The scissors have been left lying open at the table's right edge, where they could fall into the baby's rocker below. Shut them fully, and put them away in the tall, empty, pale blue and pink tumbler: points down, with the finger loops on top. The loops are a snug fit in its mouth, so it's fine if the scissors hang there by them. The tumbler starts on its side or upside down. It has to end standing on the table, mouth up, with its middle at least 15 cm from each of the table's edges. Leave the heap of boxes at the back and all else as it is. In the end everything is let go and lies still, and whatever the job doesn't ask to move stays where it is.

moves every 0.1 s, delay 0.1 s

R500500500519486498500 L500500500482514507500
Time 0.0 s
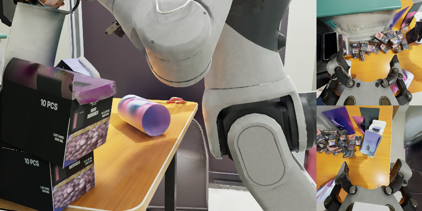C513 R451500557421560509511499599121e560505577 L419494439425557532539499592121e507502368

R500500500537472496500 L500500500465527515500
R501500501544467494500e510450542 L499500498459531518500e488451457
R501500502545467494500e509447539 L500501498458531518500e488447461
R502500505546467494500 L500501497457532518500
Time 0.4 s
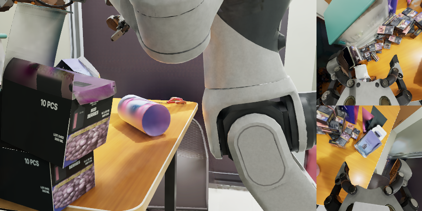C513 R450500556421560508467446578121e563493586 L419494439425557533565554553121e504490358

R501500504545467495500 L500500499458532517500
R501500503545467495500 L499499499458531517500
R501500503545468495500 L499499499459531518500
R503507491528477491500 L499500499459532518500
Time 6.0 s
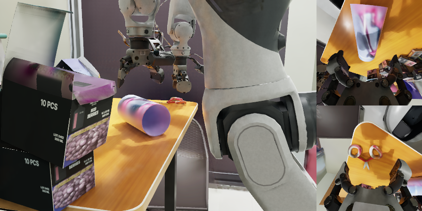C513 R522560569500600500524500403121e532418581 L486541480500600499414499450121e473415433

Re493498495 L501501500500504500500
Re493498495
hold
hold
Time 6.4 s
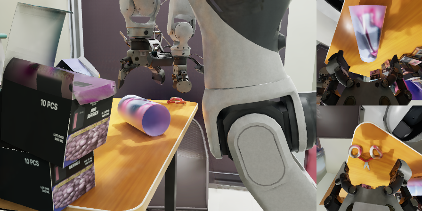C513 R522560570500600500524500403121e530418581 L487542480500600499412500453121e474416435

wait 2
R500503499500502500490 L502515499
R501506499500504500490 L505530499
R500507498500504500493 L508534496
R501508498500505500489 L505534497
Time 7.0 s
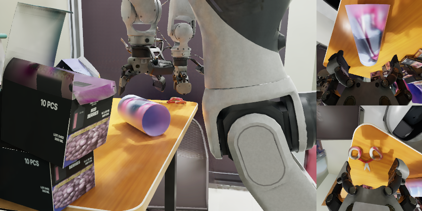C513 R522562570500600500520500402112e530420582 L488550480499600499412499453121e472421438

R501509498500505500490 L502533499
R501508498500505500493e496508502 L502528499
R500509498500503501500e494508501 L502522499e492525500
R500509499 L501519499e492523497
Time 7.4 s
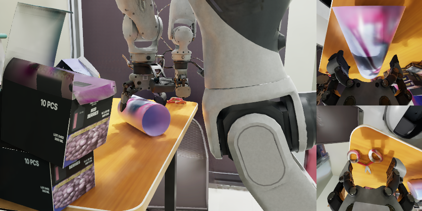C513 R523565569500600501514501401103e529424583 L488561480499600499411498453121e470430441

R500508499500501500500 L502515500
R499509499 L501508500
R499510499 L501503500
R500509499
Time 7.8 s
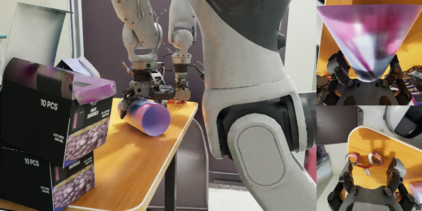C513 R523568569500600501513501401103e528427584 L488565480500600499412499453121e469435440

R500505499 L500501500499501499460e497505495
L500501500499501499460e497505495
L501500501501499500460
L501500500501500500460
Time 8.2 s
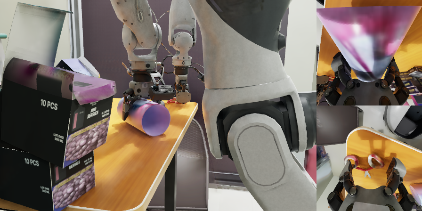C513 R523570569500600501513501401103e528428584 L488565480500600499412499453105e468436440

L501500499500500499460
L501501499499500499460
R500498502500500500460
R501497504500500500460
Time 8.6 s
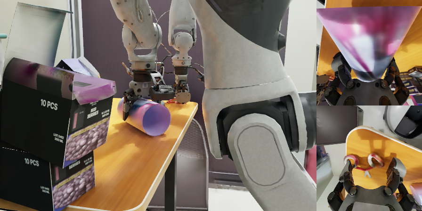C513 R523570569500600501513501401091e528428584 L488565480500600499412500453104e468436439

R501497504500500500460
R504496503500500499460
R506494502500500499470
R506495501500500499475
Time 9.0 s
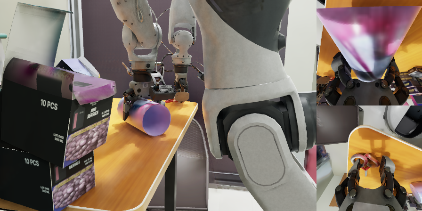C513 R523567570500600501513501401056e529426584 L488565480500600499412500453104e468436439

R504497500499500500476 Le497505495
R503499500500500500476 Le497505495
hold
hold
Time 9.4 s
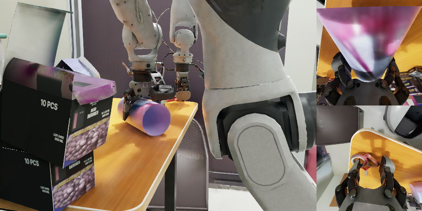C513 R524567570500600501513501401055e529425584 L488565480500600499412499453104e467437438

hold
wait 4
R504485500499500500490 L500484500
R508470500499501499490 L500468500
R503465497496504496490 L498475502501477501490
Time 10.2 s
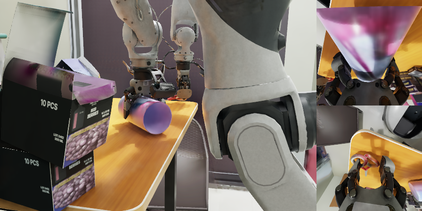C513 R526561569501600499512499401055e531420582 L489559480501600498412500453104e466438435

R496467492494507494490 L497490502501453501490
R489473492494508495490 L504500500501445498490
R489477490493508495490 L506500502501445498490e489540470
R488479490493508495490e501486489 L506500502501445497490e496520486
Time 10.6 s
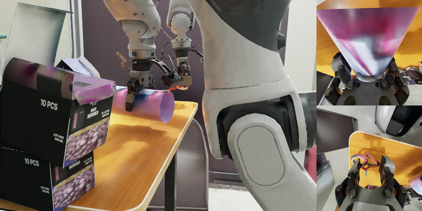C513 R525550564510599488499488401055e535410577 L488557480501600499463499407104e462444424

R488480491493507495490e499488489 L501499501500440500490
R489480492494507494490 L498500497499434500490
R488480492494508494490 L498500494498430500490
R488480490493507495490 L497499493497430500490
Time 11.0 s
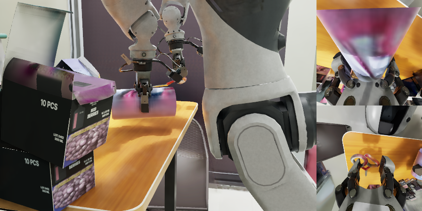C513 R522542560517595476486478404055e536406574 L488557481501600502540502408104e461450420

R488480490493507495490 L500499495498437499490e499526482
R489480490493508494490 L501500499500444499490e500532479
R489480490493508494490 L503500501501445498490
R489481490493508495490 L501494502507465496490
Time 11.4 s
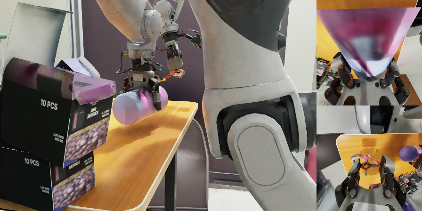C513 R518534555522590463472470409055e538405573 L487557479500600501596500474104e461458412

R489481490493508495490 L498488504514485496490
R489480490492508494490 L495485503517491498490
R489480490492508494490 L496484503518491499490
R489481490493508495490 L496485503517491499490
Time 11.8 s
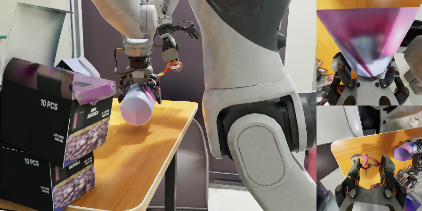C513 R515526550525583450459463417055e539404573 L486552481502597523600500491104e462461399

R490481489493508494490 L495486503517491499490
R490481488493508494490 L494487504517491500490e514510460
R490482488492508494490 L494488503517491500490e516511462
R490482488492508494490 L495488504517491500490
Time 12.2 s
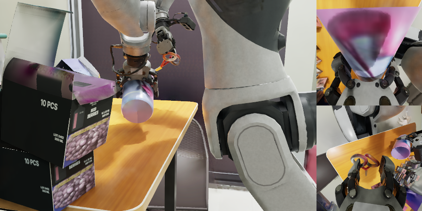C513 R511518544526575439446459427055e539405574 L484547483498589546600500504104e467463383

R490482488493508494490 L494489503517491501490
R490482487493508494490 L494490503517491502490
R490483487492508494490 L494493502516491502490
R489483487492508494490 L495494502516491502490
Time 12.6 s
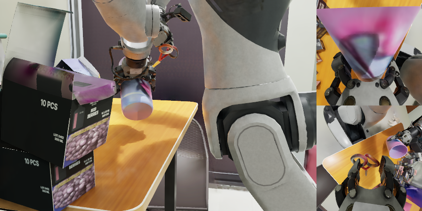C513 R507510539524565428433457439055e539405575 L481542485488574566599501517101e473467372

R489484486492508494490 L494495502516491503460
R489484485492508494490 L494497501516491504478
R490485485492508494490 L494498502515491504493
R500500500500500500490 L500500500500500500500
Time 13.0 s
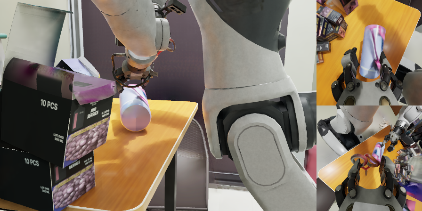C513 R503503532520554419423457453055e539406576 L478539487475556579595501530060e478470367

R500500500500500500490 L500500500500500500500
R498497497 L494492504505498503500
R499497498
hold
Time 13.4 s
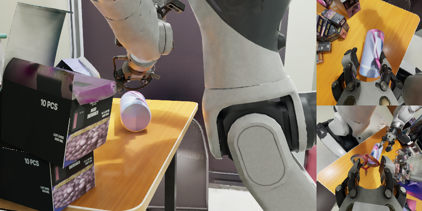C513 R503503532520555419423457452055e539406576 L478539487475556579596501530060e479472366

hold
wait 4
L501501502492502498540
L502502503485503495540
L500494509484504496540
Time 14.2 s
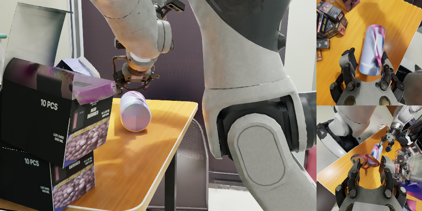C513 R503503532520554418423457453055e539407576 L479542486479566572596500528090e476470370

L499495508484504496530
L499496508484504497518
L499497508483504497508
L499496509483504497500
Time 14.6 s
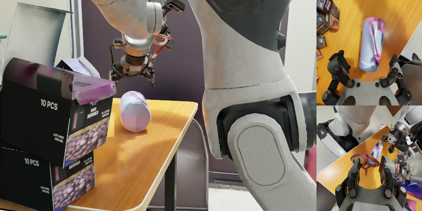C513 R503503533520554418423457453055e539407576 L480542488487584553597500523119e469466381

L498496509483504497500
L499497508483504497500e487493539
L499497508483504497500e490495540
L500498508483504497500
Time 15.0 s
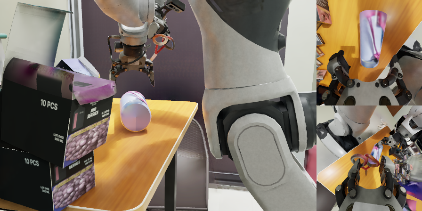C513 R503503533520554418423457453055e539407576 L480542489495595530598500519119e463463397

L500498508483504497500
L500498507483504498500
L500498507482504498500
L500498505489503499500
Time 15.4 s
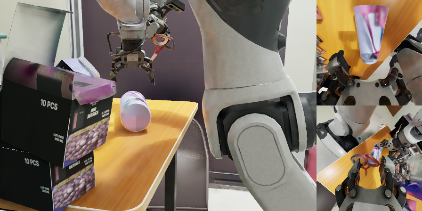C513 R503503533520554418423457453055e539407576 L480542490500600504599499514119e461460412

L499499504e500490512
Le499492502
hold
hold
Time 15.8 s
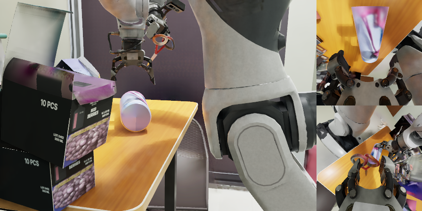C513 R503503533520554418423457453055e539407576 L480542491500600501599500513119e461458418

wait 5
L501515500
L501530501
L503533498
L503528498
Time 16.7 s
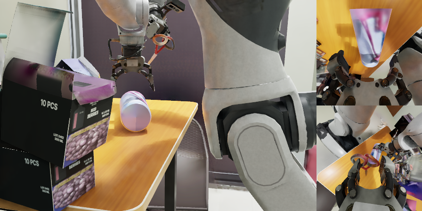C513 R503503533520554418423457453055e539407576 L480550492500600501599500512119e462461420

L502524499
L502521499e502505505
L502517499e501503504
L500512498
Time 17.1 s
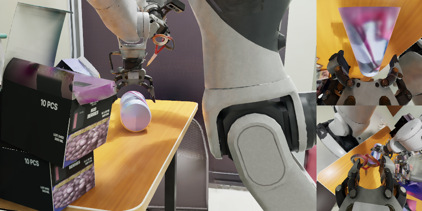C513 R503503533520554418423457453055e539407576 L481558492500600501599500512119e463465421

L500510499
L501509499
L501509499
L501508499
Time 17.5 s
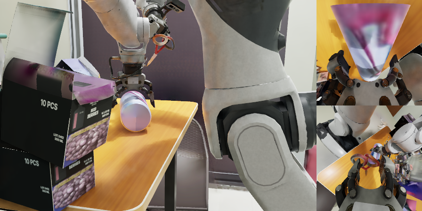C513 R503503533520554418423457453055e539407576 L480561492500600501599500512119e463466422

L501507499
L501507500
L501507500
L502505499
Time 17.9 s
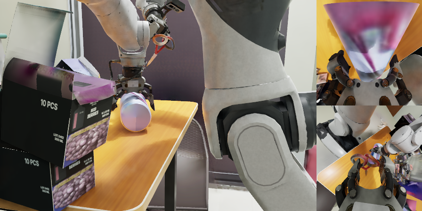C513 R503503533520554418423457453055e539407576 L480564492500600501599500513119e464467422

L501502499
L501501499500500500460
L501501499500500500460
L501501499500500500460
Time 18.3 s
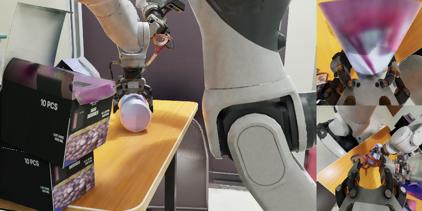C513 R503503533520554418423457453055e539407576 L480564492500600501599500512101e464468422

L501501499500500500460
L500501499500500500460
L500501499500499500460
hold
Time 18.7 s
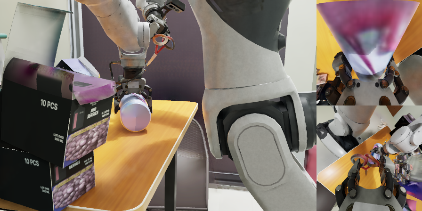C513 R503503533520554418423457453055e539407576 L480564492500600501599500513101e464468422

hold
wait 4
L501486499502500499490
L500471499503499499490
L497475502503499500490
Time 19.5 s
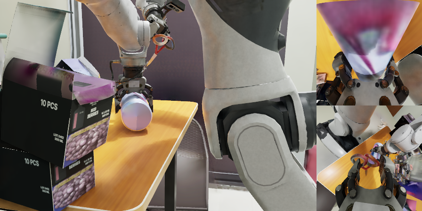C513 R503503533520554418423457453055e539407576 L481560491501600503599499513101e463466419

L496481503509498502490
L496481502515495503490
Re505504506 L494479501518494504490
Re506504507 L494481501518495504490
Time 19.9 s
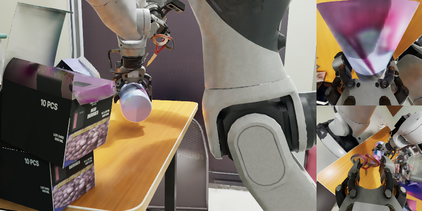C513 R503503533521555419423458452055e539407576 L479552492496598521598500519101e462464408

R498499499 L496484500518495503490
L496485500518494503490
L496487500517494504490
L497487500517495505490
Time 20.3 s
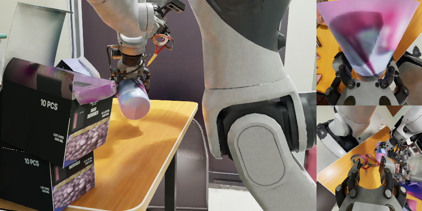C513 R503503532520554418423457453055e541408577 L477547492488589544596500527101e465466392

L497489499517495505490e515515466
Re506504506 L497491498516494505490e517517468
Re506504506 L497491499517494505490
L497491500517495505490
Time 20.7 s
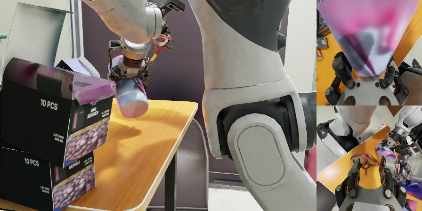C513 R503503532520554418423457453055e541408578 L475542493477573564594500534101e471471380

L497495498516494505490
L497496498516494506490
L498498498515494507490
L497500498515494507490
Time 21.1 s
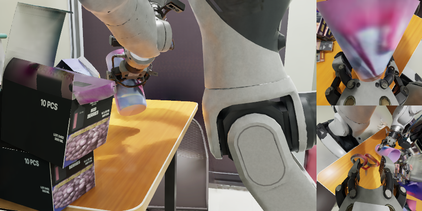C513 R503503532520554418423457453055e542409579 L473539493464553577591501542101e478478372

Re505504505 L497502498515494507490
Re506504506 L495503498515494507490e523524491
L496504498515495507490e524526494
L495504498515494508490
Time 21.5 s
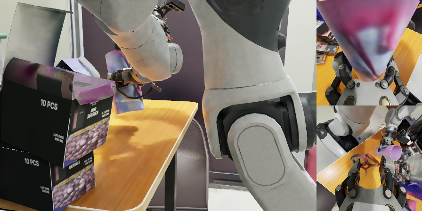C513 R503503532520554418423457453055e543410580 L471539492454530583587500549101e485486370

R493493489496505496490 L495506499514494508490
R486485477491509492490 L496506500514494509490
R490489482493506494490 L497504500509496506490
R490489482493506494490e503509508 L498510500507497504490
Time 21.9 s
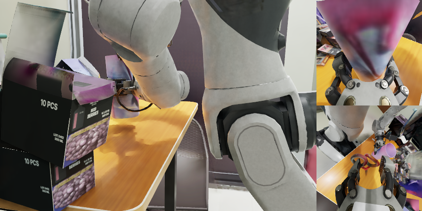C513 R499499527516547413417459462055e542411581 L470541491445509583584500555101e493495371

R486484477491510492490e504511510 L495511501510496506490
R490487482492507495490 L497512501506497504490e516518508
R491488481492507494490 L499512501e512511504
R486485476491510492490 L497510501
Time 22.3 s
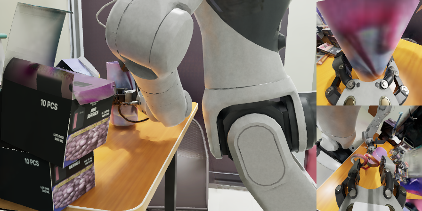C513 R493494519509536407409464478055e542413583 L469545492442499582582500558101e497501374

R492489482493506494490 L498507501
R492489481493506494490e502510508 L498501501
R486486475490509491490e501512508
R492488481492506494490
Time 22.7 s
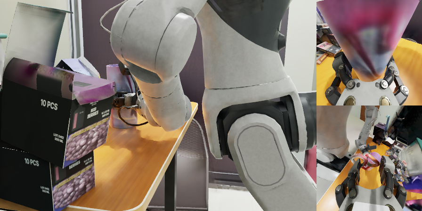C513 R487488510499524403404472494055e541415584 L469547492442499582582500558101e498502375

R492491482493506494490 L499501501500500500520
R486488476490510492490 L499501501500500500520
R485488470488510490490 L499501500500500500518
R486490469488510490490 L499499501500500500505
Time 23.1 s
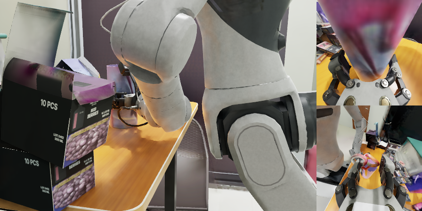C513 R481484502488512401402482510055e539418584 L469547492442499582582500558119e499502374

R487492472490509491490 L508494489
R489493474491508491490e490511502 L516489477
R492494480492506493490e493511503 L518492476
R499496489495502497490 L517488477e512489477
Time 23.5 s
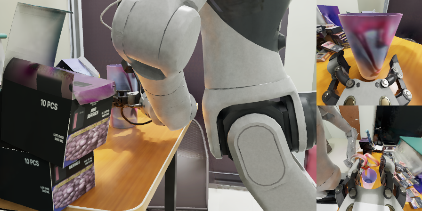C513 R475481492475501403403495525055e535420584 L473545485442499582582500558119e500499369

R502499496 L518482476e513486475
R502499499 L516483476
R502499499 L509490487
R502499499 L507490491
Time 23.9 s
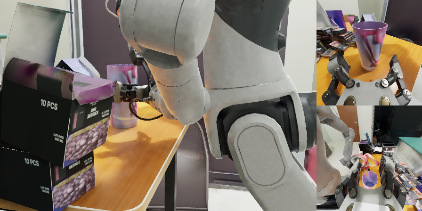C513 R475481491475500403403496525055e534421584 L479539478442499582582500558119e504494361

R502499499 L507487491
L507487490
L506490492
L505492493e509494491
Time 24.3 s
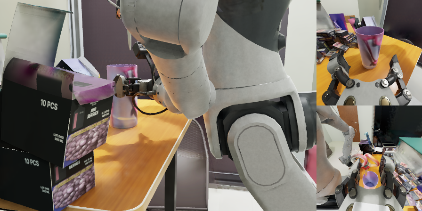C513 R475480491475500403403496525055e534421584 L481534474442499582582500558119e505491358

L505494495e509495492
L503494495
L502494496
L502495496
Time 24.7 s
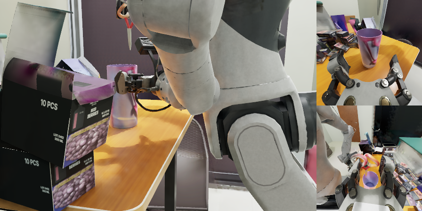C513 R475480491476500403403496524055e534421585 L482531473442499582582500558119e507489355

L502496496
L503496497
L502497498
L502499499
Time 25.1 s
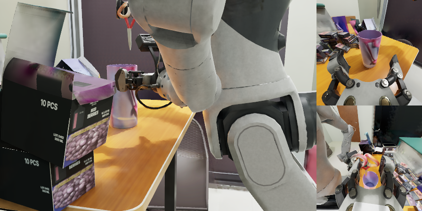C513 R475480491476500403403496524055e534421585 L483530472442499582582500558119e507487354

Le505500498
Le505501498
hold
hold
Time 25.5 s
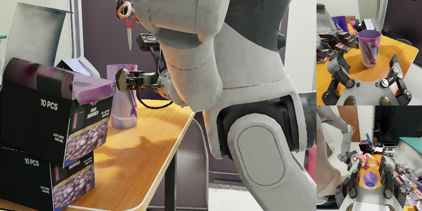C513 R475480491476500403403496524055e534422584 L483530472442499582582500558119e508487354

hold
R492512496502500505490
R484524492503500511490
R485526492503500509490
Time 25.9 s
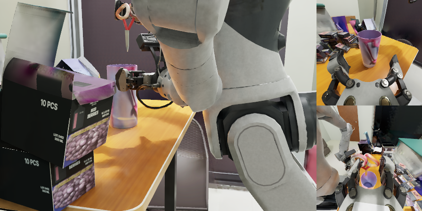C513 R472484490475500403404487525055e530424584 L483530471442499582582500558119e508487354

R490530494502500505490
R492534496501500504490
R495532497501500503490e484526500
R498533498e488528501
